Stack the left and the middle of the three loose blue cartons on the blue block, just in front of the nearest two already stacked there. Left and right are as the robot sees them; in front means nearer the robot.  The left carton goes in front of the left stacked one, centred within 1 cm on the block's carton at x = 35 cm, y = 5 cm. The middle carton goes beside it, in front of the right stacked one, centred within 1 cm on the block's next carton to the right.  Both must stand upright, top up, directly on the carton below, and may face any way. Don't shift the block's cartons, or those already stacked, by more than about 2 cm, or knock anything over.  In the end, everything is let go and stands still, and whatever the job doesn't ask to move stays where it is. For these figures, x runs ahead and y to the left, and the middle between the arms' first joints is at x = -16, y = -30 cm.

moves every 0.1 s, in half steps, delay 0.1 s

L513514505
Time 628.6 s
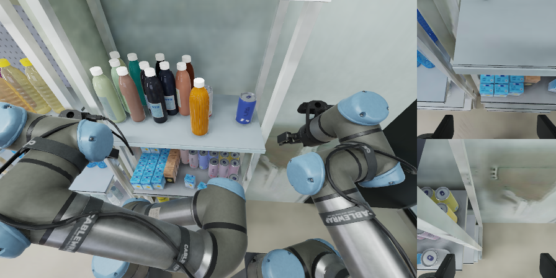C547 R582621357501588547600501497088 L413619338500588547600501498088

L527528508
L554558514
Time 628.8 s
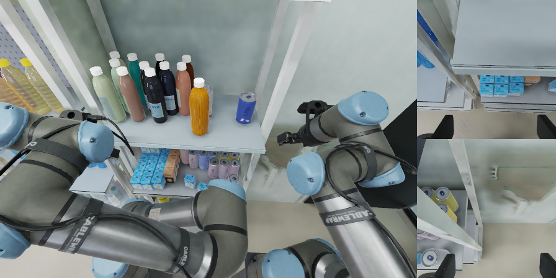C547 R582621357501588547600501497088 L415621339500588548600501498088

L572578518
L590600520504500499482
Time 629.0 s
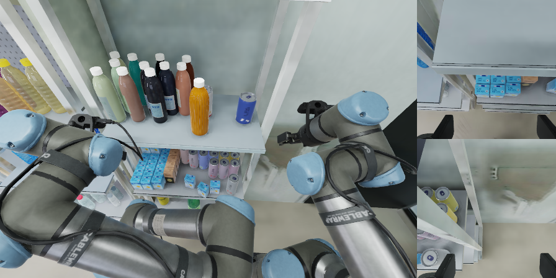C547 R582621357501588547600501497088 L421628340500588548600501498088

L596606519508502500482
L597610517515504499483
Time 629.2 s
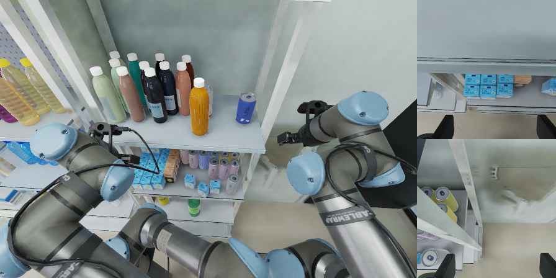C547 R582621357501588547600501497088 L427635342500587549600501498079

L598610520519508498500
L596608521521510496500
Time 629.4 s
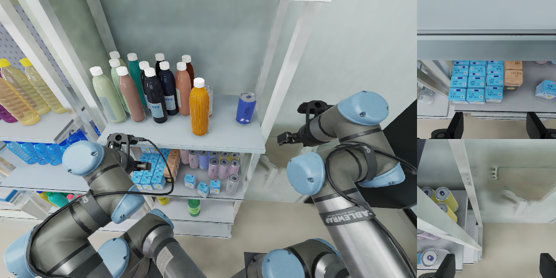C547 R582621357501588547600501497088 L438647344502584554600501496070

L599608524523512497500
L598608530521514498500
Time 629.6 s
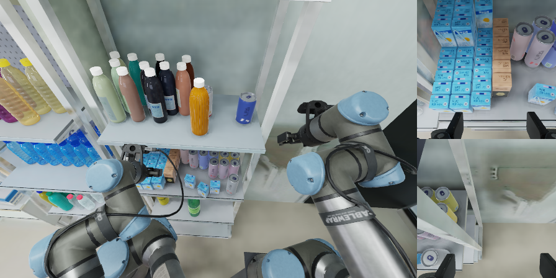C547 R582621357501588547600501497088 L447657346505580560600500492070

L597610534519516498500
L596606538513516497500
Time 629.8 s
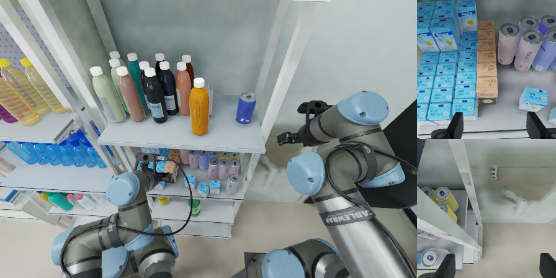C547 R582621357501588547600501497088 L456666349508575565599500488070

L594604537513516497500
L584598537509516498500
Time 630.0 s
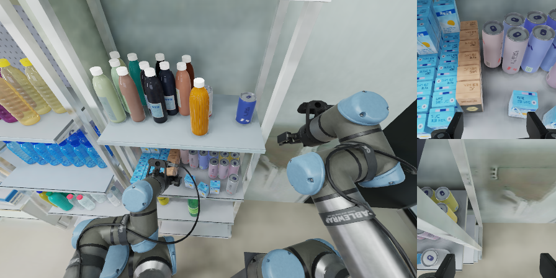C547 R582621357501588547600501497088 L462673352511573568599500484070

L577594533509514498500
L563584530506512499500
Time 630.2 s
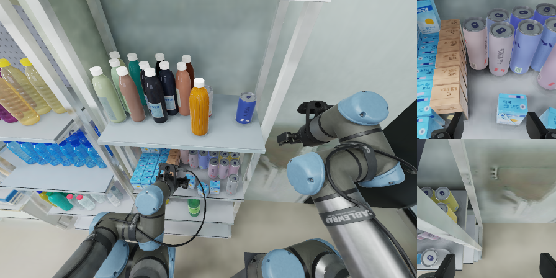C547 R582621357501588547600501497088 L470682355515570569598500479070

L554580524504510499500
L533560516502508500500
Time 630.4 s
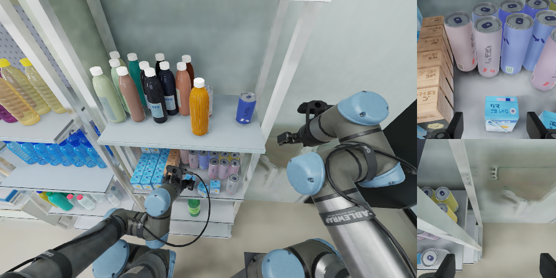C547 R582621357501588547600501497088 L476689358518569570597500475070

L521546509
L507524504
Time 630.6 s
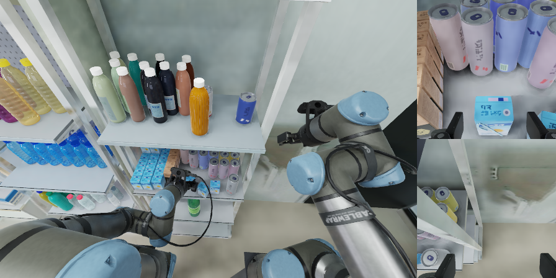C547 R582621357501588547600501497088 L479695360520568570596500473070

L504512501
hold
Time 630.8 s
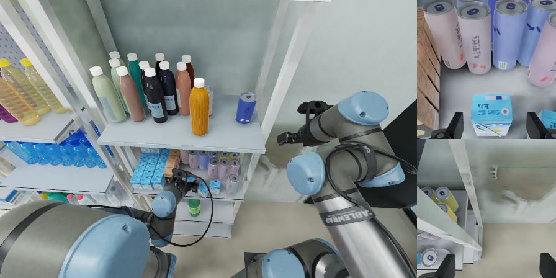C547 R582621357501588547600501497088 L479697360520568570596500473070

hold
hold
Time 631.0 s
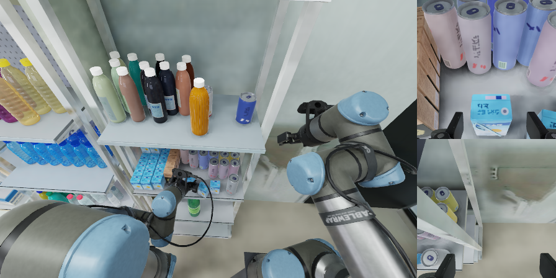C547 R582621357501588547600501497088 L479697360520568570596500473070

hold
L499506504502500498500
L500512508507500497500
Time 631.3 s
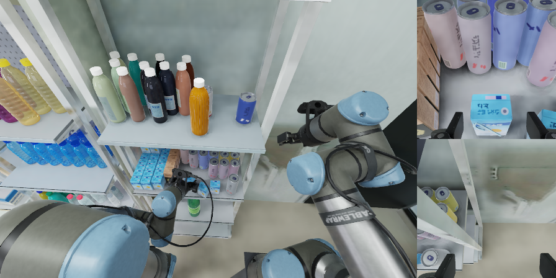C547 R582621357501588547600501497088 L479697360520568570596500473070

L499524514509500496500
L500530516511500496500
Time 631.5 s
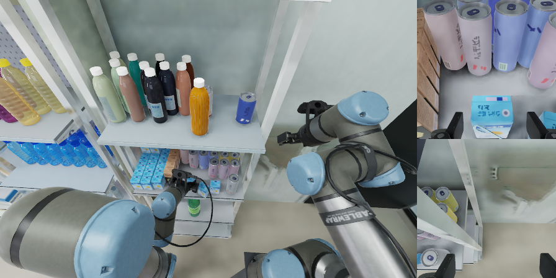C547 R582621357501588547600501497088 L480698361521565573596500473070

L501530515509500498500
L502526511509500498500
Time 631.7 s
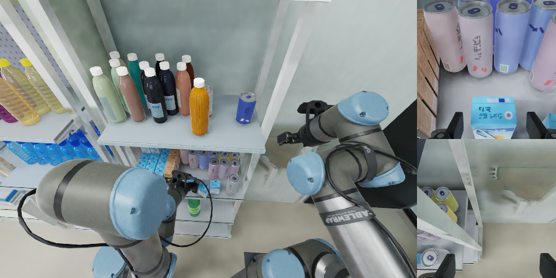C547 R582621357501588547600501497088 L480701363521563575596500473070

L500518508506500499500
L501516506
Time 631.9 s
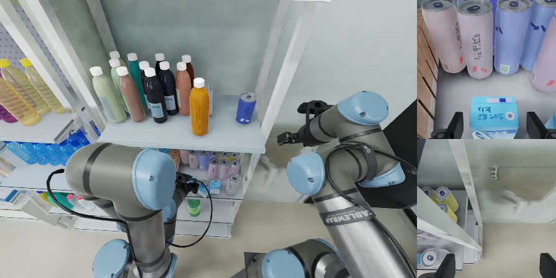C547 R582621357501588547600501497088 L480703364522561576596500473070

L501506504502500500460
L502502502502500498460
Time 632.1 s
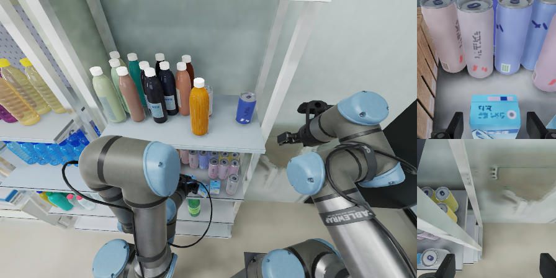C547 R582621357501588547600501497088 L480704364521561577596500473069

L500500502500500498460
L500502500500500500460
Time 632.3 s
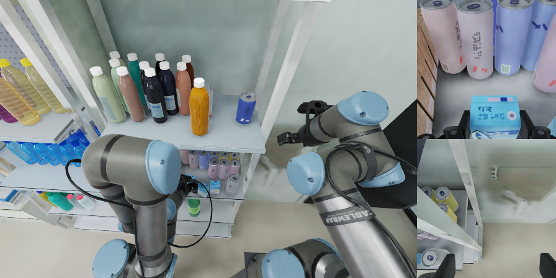C547 R582621357501588547600501497088 L480704364522560577596500473050

L500502500498500500460
L500502500500500502460
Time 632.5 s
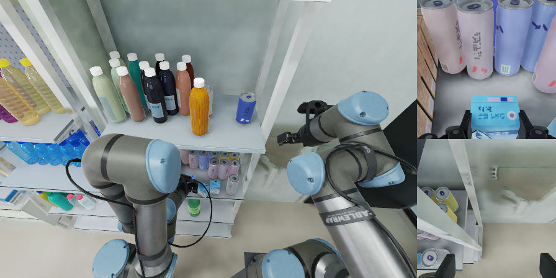C547 R582621357501588547600501497088 L480704364522560577596500473050

L500502500500500500460
hold
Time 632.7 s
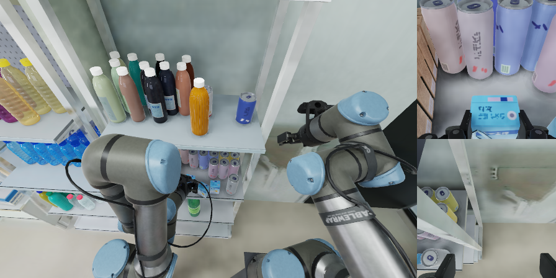C547 R582621357501588547600501497088 L480704364522560577596500473050

hold
hold
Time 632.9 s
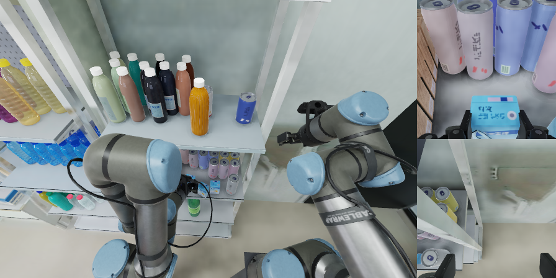C547 R582621357501588547600501497088 L480704364522560577596500473050

hold
L500482500
L500464502
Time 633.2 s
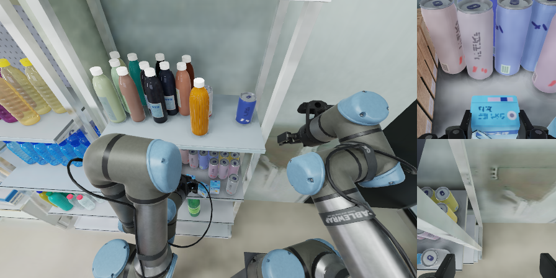C547 R582621357501588547600501497088 L480703364522560577596500473050

L495416511509494498490
L491382521517490496490
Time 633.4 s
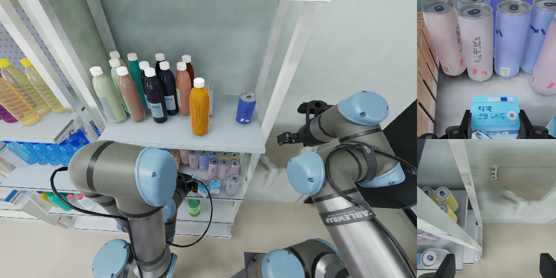C547 R582621357501588547600501497088 L480698365521560577596500473050

L476354534528482494490
L464352541530480494490
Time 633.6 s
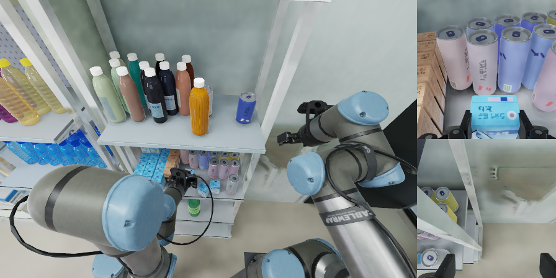C547 R582621357501588547600501497088 L478685367518553582598500478050

L445374545530476494490
L431396544526476495490
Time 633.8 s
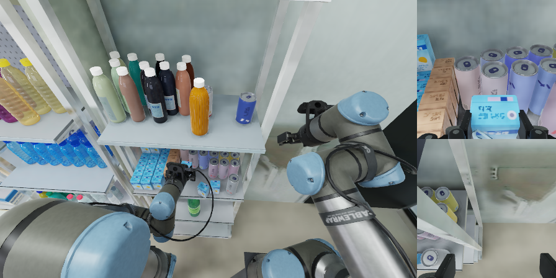C547 R582621357501588547600501497088 L474673371513545588599500485050

L403436542517476498490
L386450542510476500490
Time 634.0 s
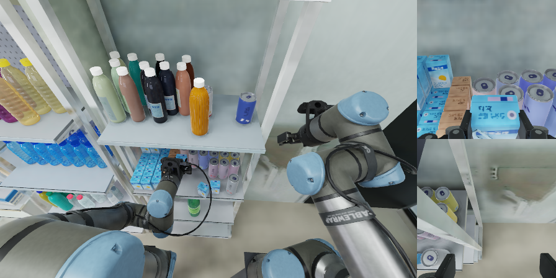C547 R582621357501588547600501497088 L468668374508541591600500491050

L362486541498476502490
L354508539492476500490
